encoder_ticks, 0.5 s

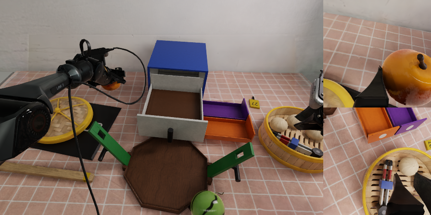R joints -26 102 -73 35 59 -106, 386 -365 122, 37 35 -86, 86 -49 18, 27. L joints -9 134 -113 15 27 -30, 632 223 94, 74 1 -68, 12 -99 11, 73. Camera 15 33 510, 74 -1 -67, -1 -100 1
1757,3206,1217,2447,2717,846,27,1946,3577,757,2224,2350,1712,73

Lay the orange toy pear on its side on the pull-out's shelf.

1881,3367,1026,2422,2772,834,27,1924,3504,817,2119,2410,1615,63
